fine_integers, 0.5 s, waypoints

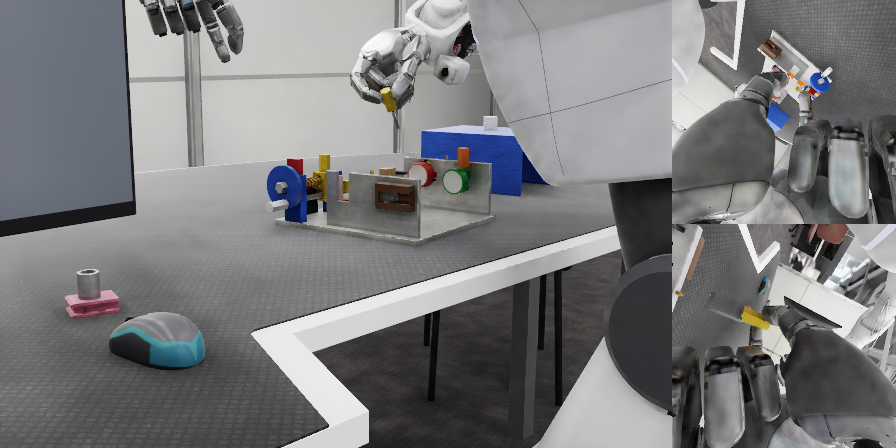R 329 41 202, -58 60 -55, -82 -45 36, 10, tips -46 -88 191, -46 -107 193, -28 -79 94, -8 -80 88, 11 -86 81. L 414 250 259, -36 -30 -88, 92 -28 -28, 24, tips -48 82 190, -47 115 190, -26 85 90, -5 87 85, 13 92 75. Camera -397 926 251, 67 -72 -20, -73 -68 0
32935,4139,20182,-21299,15407,13898,1041,-4639,-8774,19149,-4641,-10658,19311,-2813,-7878,9424,-754,-8028,8833,1133,-8634,8094,41351,25031,25937,23890,18808,-7555,2373,-4836,8216,18958,-4709,11528,19039,-2647,8460,9034,-496,8710,8465,1267,9230,7514

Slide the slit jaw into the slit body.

28109,4578,19911,-26566,10735,9244,0,-4653,-8746,19164,-4633,-10638,19302,-2806,-7866,9438,-754,-8029,8833,1133,-8634,8094,41295,30509,26446,19351,22196,-11102,2700,-4799,8293,18929,-4684,11460,19017,-2647,8460,9035,-496,8710,8466,1267,9230,7514
